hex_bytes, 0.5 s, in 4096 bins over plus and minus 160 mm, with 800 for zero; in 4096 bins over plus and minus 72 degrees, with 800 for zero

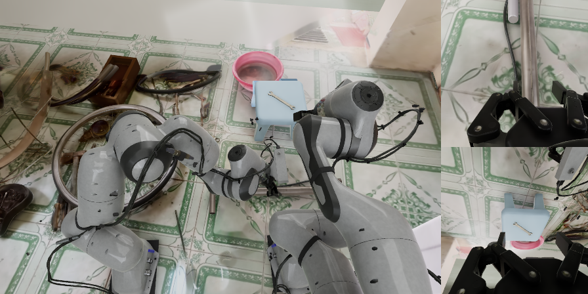R 291 739 555, -4 87 49, -100 -1 -6, 89. L 218 1058 441, 53 85 -1, -1 0 -100, 64. Camera 1131, -2 86 52, 100 2 0

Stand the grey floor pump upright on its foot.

8008008008008008000007C48028B38047EC80147C
